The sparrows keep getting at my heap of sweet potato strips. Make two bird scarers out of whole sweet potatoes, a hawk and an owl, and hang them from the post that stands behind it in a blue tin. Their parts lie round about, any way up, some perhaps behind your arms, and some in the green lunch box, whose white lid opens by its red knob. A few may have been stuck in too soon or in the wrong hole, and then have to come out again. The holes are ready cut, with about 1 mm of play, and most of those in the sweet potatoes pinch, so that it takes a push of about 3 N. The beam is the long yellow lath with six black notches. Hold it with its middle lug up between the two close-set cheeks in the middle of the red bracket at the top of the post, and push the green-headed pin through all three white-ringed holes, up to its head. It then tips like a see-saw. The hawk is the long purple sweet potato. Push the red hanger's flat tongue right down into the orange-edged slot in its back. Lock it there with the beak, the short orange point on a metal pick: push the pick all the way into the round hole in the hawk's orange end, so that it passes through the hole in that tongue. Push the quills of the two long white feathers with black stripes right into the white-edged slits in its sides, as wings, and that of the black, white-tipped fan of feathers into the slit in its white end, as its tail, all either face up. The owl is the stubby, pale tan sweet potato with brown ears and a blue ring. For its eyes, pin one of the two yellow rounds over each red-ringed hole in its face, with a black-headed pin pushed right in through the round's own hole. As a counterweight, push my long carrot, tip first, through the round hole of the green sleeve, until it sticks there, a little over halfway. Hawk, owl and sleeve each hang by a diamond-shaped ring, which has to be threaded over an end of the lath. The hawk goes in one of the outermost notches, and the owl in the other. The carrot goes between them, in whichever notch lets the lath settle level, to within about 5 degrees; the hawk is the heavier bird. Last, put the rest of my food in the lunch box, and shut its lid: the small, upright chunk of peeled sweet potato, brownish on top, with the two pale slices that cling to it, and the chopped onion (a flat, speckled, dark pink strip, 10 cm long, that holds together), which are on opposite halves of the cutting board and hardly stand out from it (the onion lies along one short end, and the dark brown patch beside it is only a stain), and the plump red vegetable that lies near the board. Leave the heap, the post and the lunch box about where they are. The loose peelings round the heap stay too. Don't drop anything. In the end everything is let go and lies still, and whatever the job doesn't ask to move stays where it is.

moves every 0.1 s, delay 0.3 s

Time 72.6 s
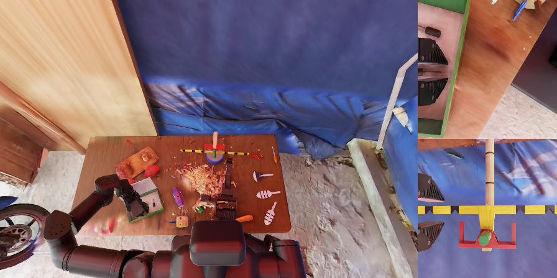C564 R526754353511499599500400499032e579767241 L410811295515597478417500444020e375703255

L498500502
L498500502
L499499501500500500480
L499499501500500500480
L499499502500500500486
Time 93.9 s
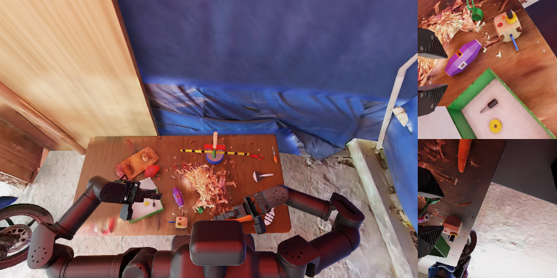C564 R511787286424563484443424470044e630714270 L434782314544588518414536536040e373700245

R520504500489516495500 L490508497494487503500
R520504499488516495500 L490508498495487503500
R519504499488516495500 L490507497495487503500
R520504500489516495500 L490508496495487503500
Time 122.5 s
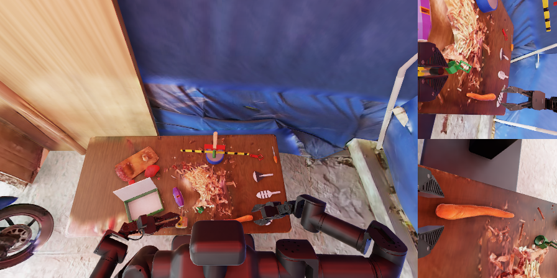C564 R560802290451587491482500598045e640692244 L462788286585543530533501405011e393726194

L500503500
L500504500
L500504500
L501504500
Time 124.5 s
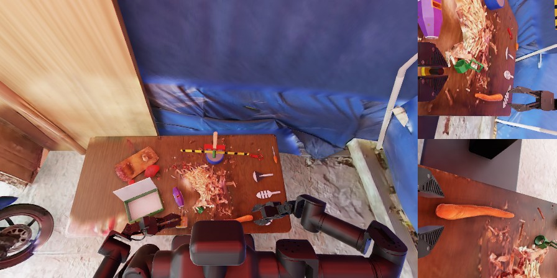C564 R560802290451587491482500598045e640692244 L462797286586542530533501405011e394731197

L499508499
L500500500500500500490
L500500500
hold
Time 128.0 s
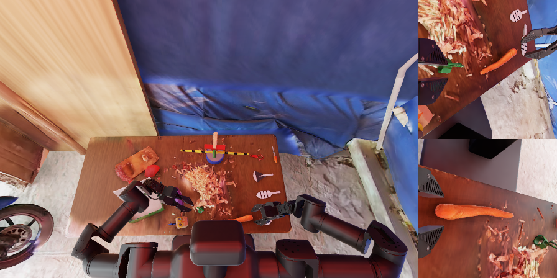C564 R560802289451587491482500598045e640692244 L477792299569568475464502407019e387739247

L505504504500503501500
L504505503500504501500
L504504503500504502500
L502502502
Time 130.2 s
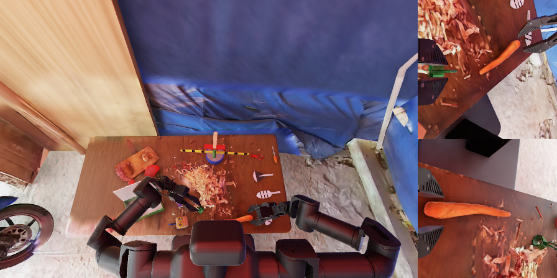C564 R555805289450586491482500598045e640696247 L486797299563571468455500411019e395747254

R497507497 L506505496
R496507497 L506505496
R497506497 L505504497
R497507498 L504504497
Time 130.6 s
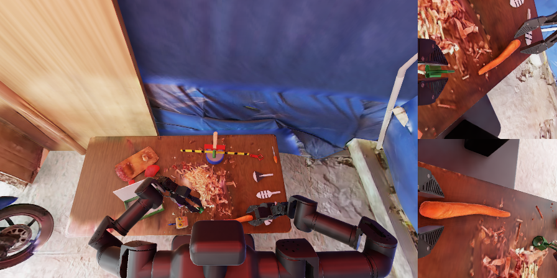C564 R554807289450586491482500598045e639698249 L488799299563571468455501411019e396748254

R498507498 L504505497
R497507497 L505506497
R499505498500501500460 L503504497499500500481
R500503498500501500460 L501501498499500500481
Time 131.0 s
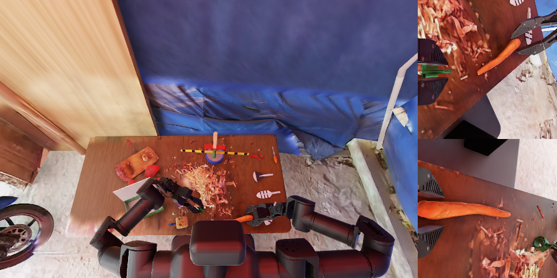C564 R552809289450586491482500598045e639700250 L490800298563571468454501411019e396749254

R501502498500500500464 L500500499499500500487
R501502498500500500472
R501502498499500499472
R501501498499500499472
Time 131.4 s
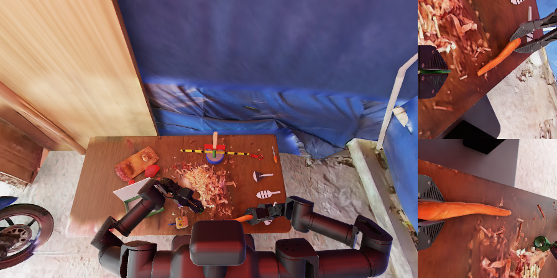C564 R552811289450586492483499599029e639701250 L490801297563571468454500411005e397750254

R501501498
R501502498
R501502498
R501501498
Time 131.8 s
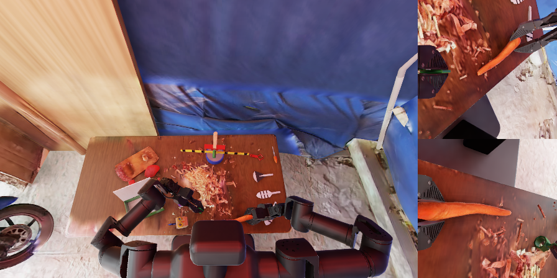C564 R551811289450586492483500599029e639700250 L490801297563571468454500411005e397749254

R501501498
R501502498
R501502498
R501501498
R501501498
R501502498
R501502498
R501501498
R501501498
R501502498
R501502498
R501501498
R501501498
R501502498
R501502498
R501501498
R501501498
R501502498
R501502498
R501501498
R501501498
R500488499 L501484501501500500495
R499475499500501501490 L501468503503500500495
R497478504501503503490 L500461511509501500495
R497489505500504503490 L500463516513502501495
R498496503499503502490 L500476512510502501495
R494498506499506504490 L500479514511502501495
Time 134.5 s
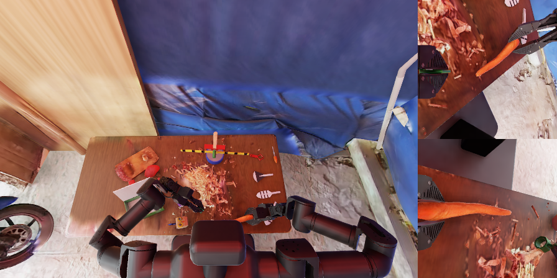C564 R551805288449586492484500599029e639698249 L491794297563571469454501411005e396748254

R490498510499510506490 L500478517514502502495
R487500511498514509490 L500477521516502502495
R484501511497515510490 L501481520516502502495
R485502510497516510490 L501485520517502502495
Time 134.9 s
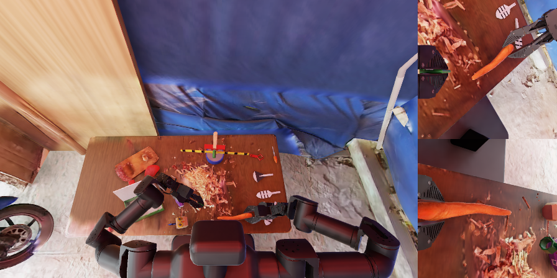C564 R549803291444583495492500600029e640697248 L491784302562576478452514414005e394745257

R484501511497516511490 L501486520517503501495
R485502510497516511490 L500490518515503501495
R485503510497515510490 L500493517513502502495
R484502509496515511490 L501497515512502502495
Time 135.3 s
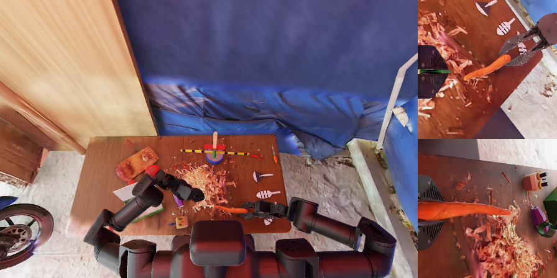C564 R543802297433574508514503599029e639699249 L492777310560580494449532420005e393743259

R484502510497515511490 L502500514512502501495
R491503504498509506490 L500501508508501501495
R491501501498504502490 L499503505505501501495
R490497504499502501490 L501503505505501500495
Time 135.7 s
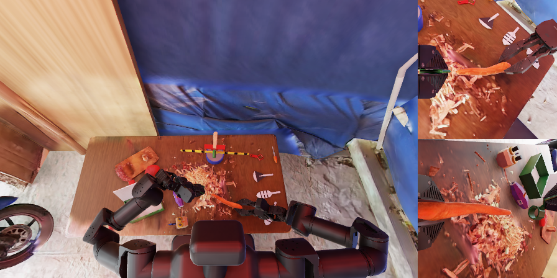C564 R537801304426563522535509593029e639703250 L493775317559581507446546429005e392742260

R487495505500501502490 L500504505505501500495
R490496505500502502490 L499504504504501501495
R492497504 L499503503503500501495
R492497503500501501490 L500502503503500500495
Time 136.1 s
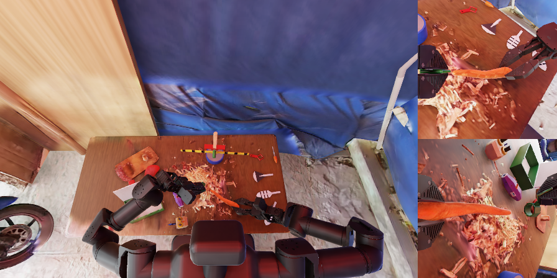C564 R533802305425561526541513590029e638706251 L493776320559580514445552434005e392742260

R492496504 L500502503503501500495
R492496503500501502490 L500502503503501501495
R494497504 L500502503
R497499502
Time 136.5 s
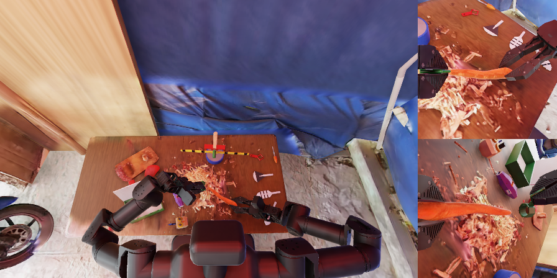C564 R531801307425560527543514589029e637708253 L493777321559579517445554437005e392742259

hold
L500499502
hold
hold
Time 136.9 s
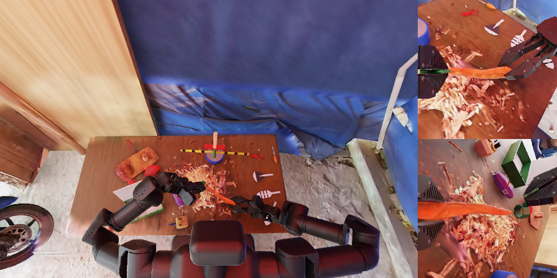C564 R529800307424559528543514589029e637708253 L493778322558580518444555438005e392742259

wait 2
R493495503
R487491505
R480488507
R478490509
R477491511
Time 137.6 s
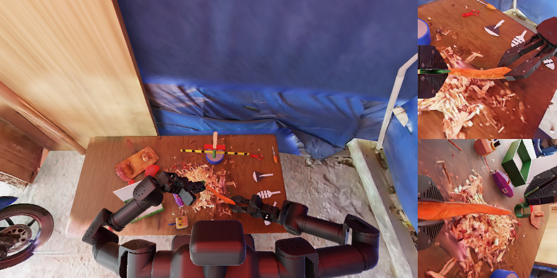C564 R528799308424559528544514589029e637709254 L493778322558579518444555438005e392742259

R478491512
R479490512
R479490513
R486493508
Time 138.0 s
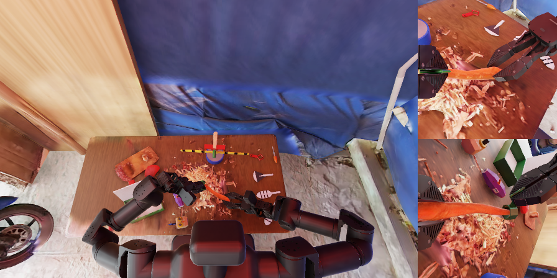C564 R520796312424559528544514589029e635713258 L493778322558579518444555438005e392742259

R489494508
R490496508
R488493509
R493496505
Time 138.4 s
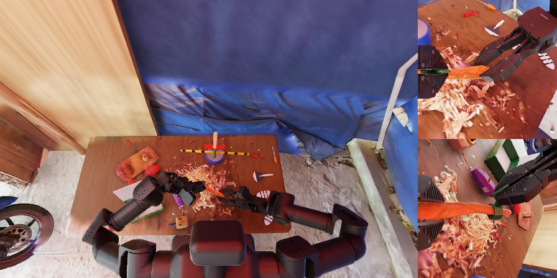C564 R513793317424559528543514589029e632716263 L493778322558579518444555438005e392742259

R495497504
R495498504
R493496505
R494497504
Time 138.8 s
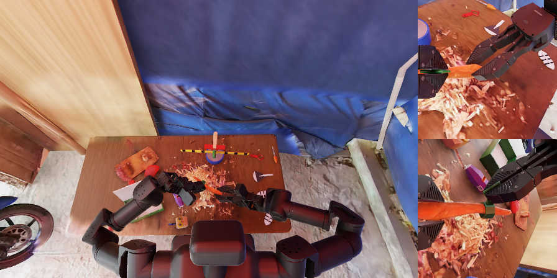C564 R510792319424559528543514589029e630718266 L493778322558579518444555438005e392742259

R495497504
R495497504
R496498504
R497499502
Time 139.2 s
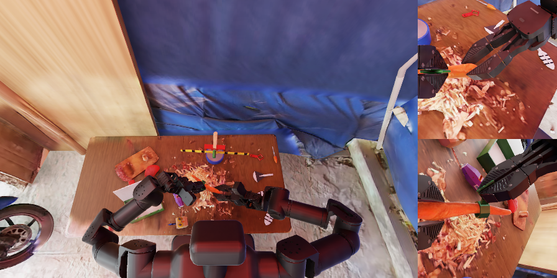C564 R508791321424559528543514589029e629719268 L493778322558579518444555438005e392742259

hold
hold
hold
hold
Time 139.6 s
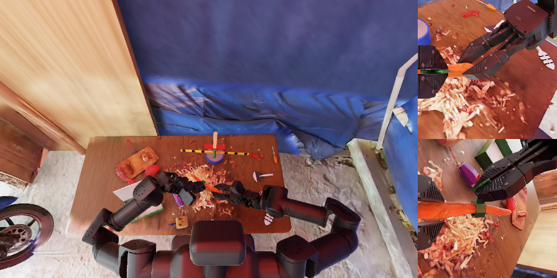C564 R506790322424558528543514589029e629719269 L493778322558579518444555438005e392742259

R499498501500501501490
R498497502
R497497502
R496497503
R495497503
R495497503
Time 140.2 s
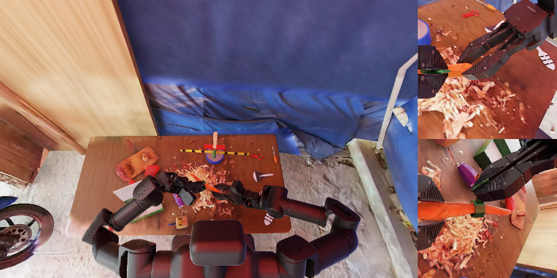C564 R506790322424558528544515589029e628720269 L493778322558579518444555438005e392742259

R496498503
R496498503
R496498503
R495497503
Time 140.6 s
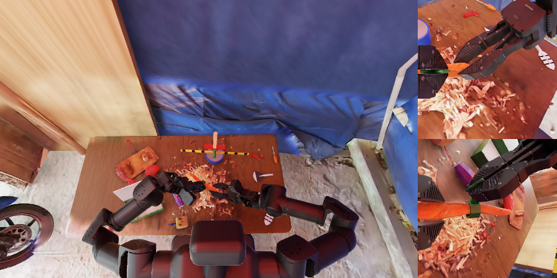C564 R504789323424558528544515589029e627720270 L493778322558579518444555438005e392742259

R495498503
R495497503
R496497503
R496497503
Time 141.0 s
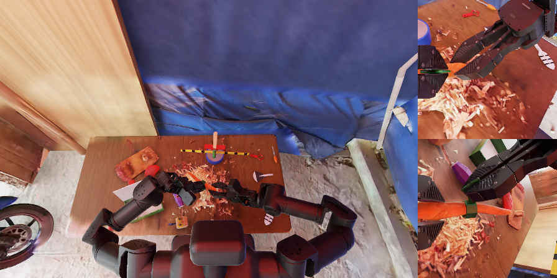C564 R502788324424558528544515589029e626721272 L493778322558579518444555438005e392742259

R496497503
R495497504
R495497504
R495497504
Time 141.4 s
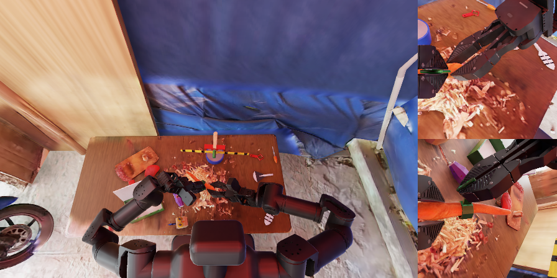C564 R501788325424558528544515589029e625722273 L493778322558579518444555438005e392742259

R495496504
R494496504
R494495504 L501500498
R500500500500500500490 L502499497
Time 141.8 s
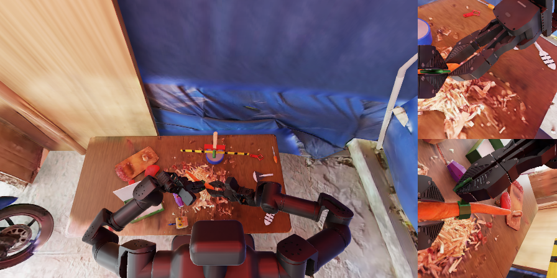C564 R499787325424559528544515588029e624723274 L493778323558580519444555438005e392742259

R500500500 L503499497
L503499497
L503499497
L503499497
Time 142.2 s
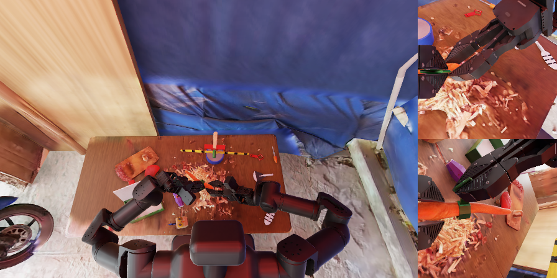C564 R499788326424559528544515588029e624723275 L492778323557580519444555438005e392741259

L503499497501501499516
L503499497501501499516
L503499498500501500513
L500500501500500500505
hold
L499500502
L498501501
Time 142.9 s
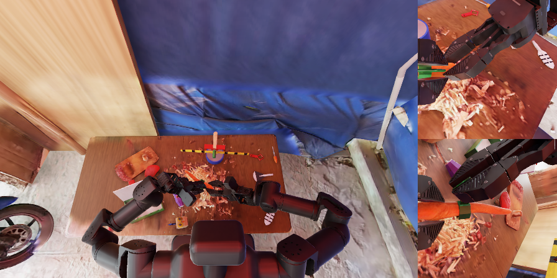C564 R499787326424559528544515588029e624723275 L493778322558579518444555439019e392742259

L498501501
L491489498
L484478496
L481477496
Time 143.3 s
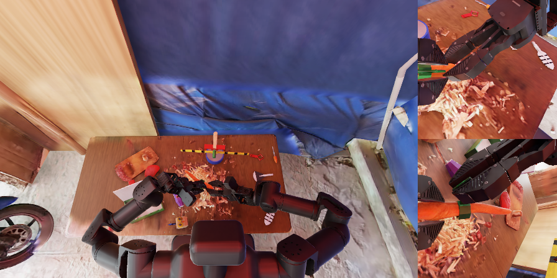C564 R499787326424559528544515588029e624723275 L493778322558579519444556439019e391741259

L483481495
L487488496
L490492497
L492497496
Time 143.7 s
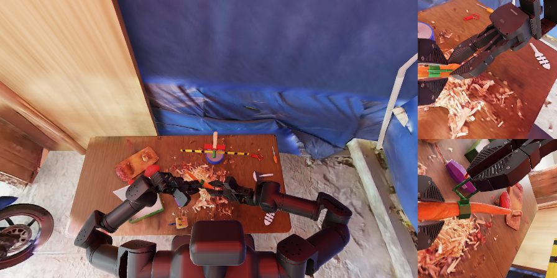C564 R499787326424559528544515588029e624723275 L488771320558579518444556438019e387736257

L492499496
R489493506498503501490 L491502494
R477486513496506502490 L489505493
R468478517497506504490 L488506493
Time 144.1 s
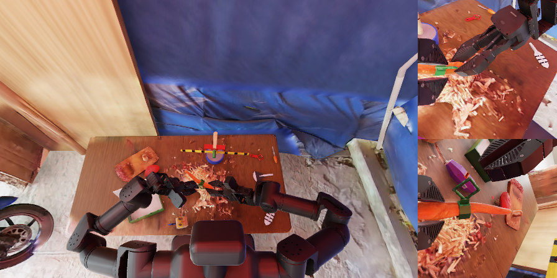C564 R499787326424559528544515588029e623723275 L484768319558579519444556439019e383731254

R478484512499503503490 L492504495
R479486511498504503490 L490505494
R475485515496506502490 L486507490
R468479516496506504490 L482510489
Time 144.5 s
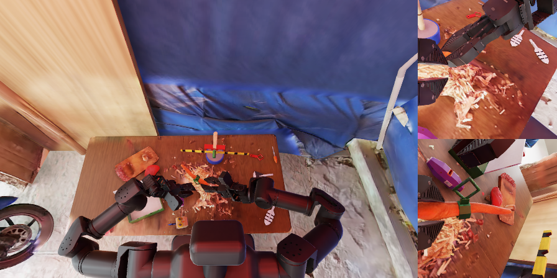C564 R491783331425558531550520584029e618726280 L480770316558579519444556439019e379726250

R477483512498504503490e481510510 L488507492
R478486512497505503490e480511509 L488507492
R474485514496507503490 L485508490
R469480515496507504490 L481511488
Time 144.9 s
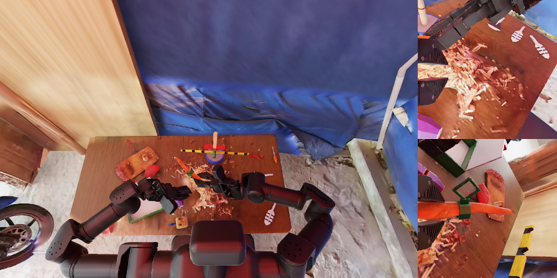C564 R482777336425557534555525579029e610729286 L475772313559579519444556439019e375714247

R478484511497504503490 L486509491
R478486512496506504490 L485510490e504463506
R474486516494510504490 L484509489e505465502
R469483515494510506490 L480510489
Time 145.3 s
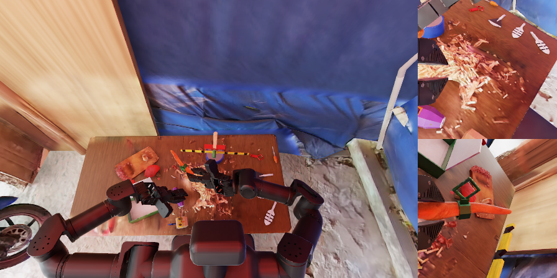C564 R473772342426556538561532573029e601733291 L470774310559578519445557439019e373692248

R469483515493511506490e464516503 L488506494
R470484517491513506490e460518501 L494502499
R476488509493509506490
R480491510493510506490
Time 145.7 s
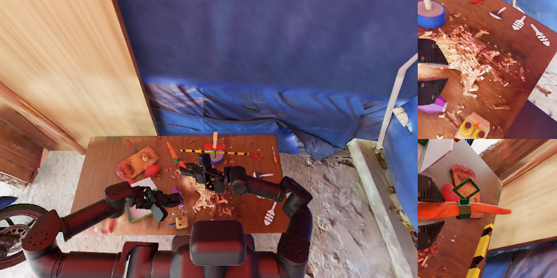C564 R464767348429555544568540561029e591736294 L464778306559579519444556439019e375681249

R479493513491514506490
R477492510491513507490
R481495506492511506490
R490499505494509505490
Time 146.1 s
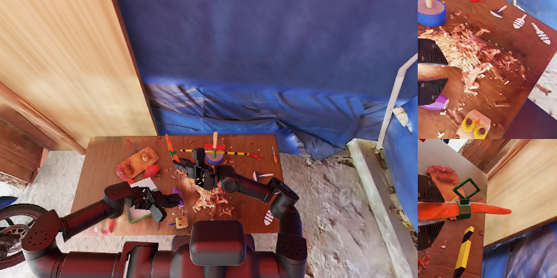C564 R456762355433554550574551544029e579741295 L463778306558579518444556438019e375680249

R493500502495507504490
R497503502495507503490e494500500
R498502501496506503490e496499501
R500506498496507503490
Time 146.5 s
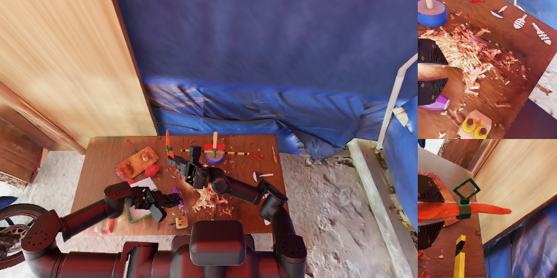C564 R450761358436554555575561528029e569745293 L463778306558579519444556439019e375679249

R503509497494509504490
R505513494492510505490
R507512495493510505490e499509491
R506509496495507504490e501504496
